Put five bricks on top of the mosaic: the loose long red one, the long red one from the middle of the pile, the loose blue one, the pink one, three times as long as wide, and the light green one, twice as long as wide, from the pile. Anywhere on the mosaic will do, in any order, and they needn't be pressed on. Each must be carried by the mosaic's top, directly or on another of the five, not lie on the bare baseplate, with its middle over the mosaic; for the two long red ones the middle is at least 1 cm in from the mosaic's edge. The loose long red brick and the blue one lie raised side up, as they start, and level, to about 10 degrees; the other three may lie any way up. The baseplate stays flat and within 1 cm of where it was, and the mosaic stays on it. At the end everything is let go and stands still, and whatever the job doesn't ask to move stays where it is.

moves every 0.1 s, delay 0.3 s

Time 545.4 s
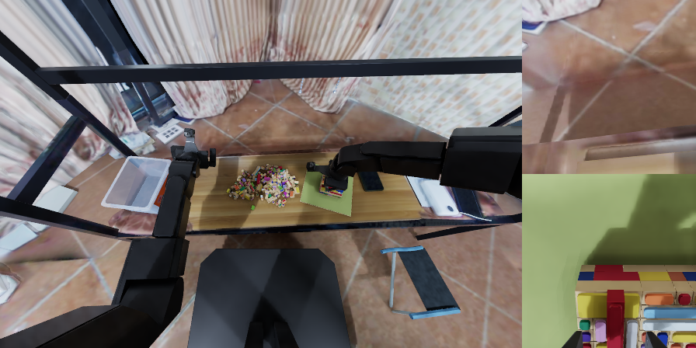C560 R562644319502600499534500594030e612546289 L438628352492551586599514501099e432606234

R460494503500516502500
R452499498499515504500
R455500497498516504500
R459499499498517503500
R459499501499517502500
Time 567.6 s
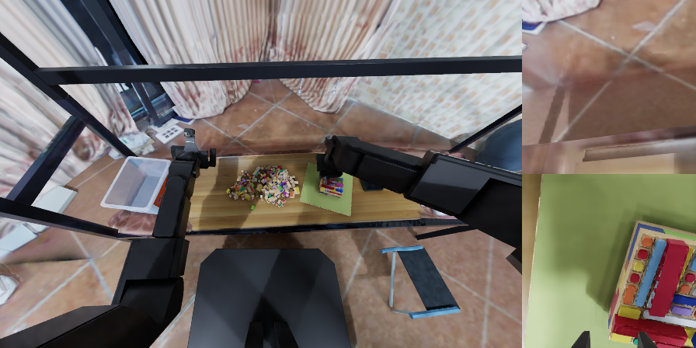C560 R555638325501600499600499494022e608565281 L438628352492551586599514501099e432606234

R461492499502485501500
R461493498502484500500e477491522
R463492500502486500500e477489522
R464493501502485500500
R466498499502485500500
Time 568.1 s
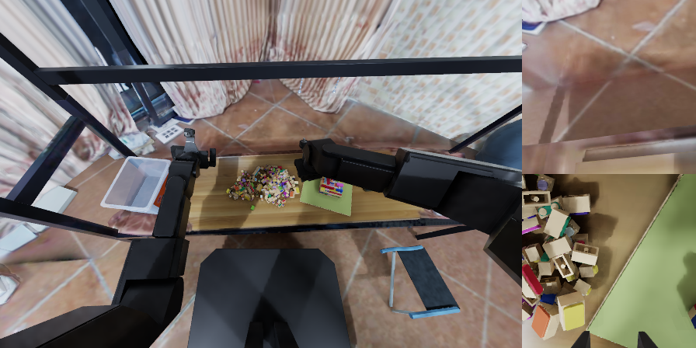C560 R538638322500600499598500518022e598566288 L438628352492551586599514501099e432606234

R468500499501487500500
R483498504501493499500
R494503508502496499500
R497509507503496499500
R497512505502496498500e490498505
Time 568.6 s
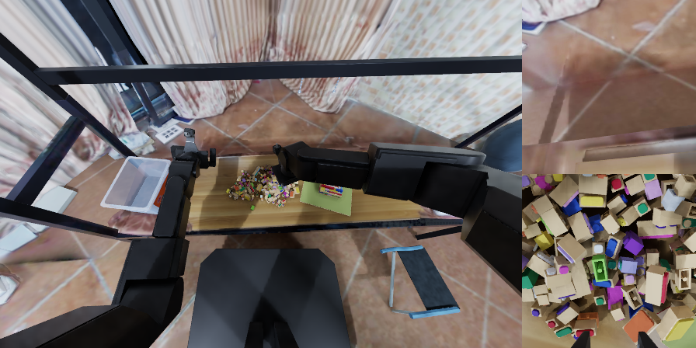C560 R520639319498600498592502540022e587565295 L438628352492551586599514501099e432606234

R494511501501496499500e490499505
R496509501500496499500
R499503504
R501504503
R500505502
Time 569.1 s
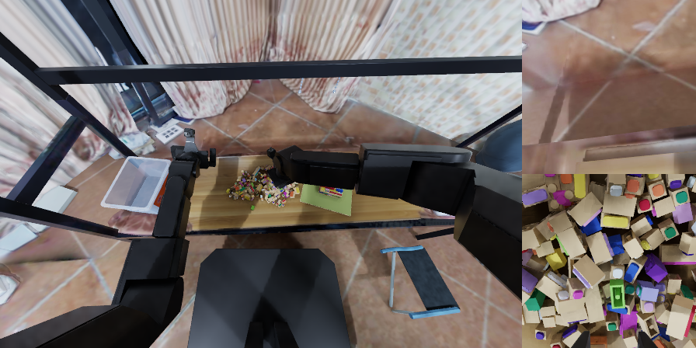C560 R518643319499600499589501545022e583566296 L438628352492551586599514501099e432606234

R500506502
R500508500
R500507498
R500504497
R499502498
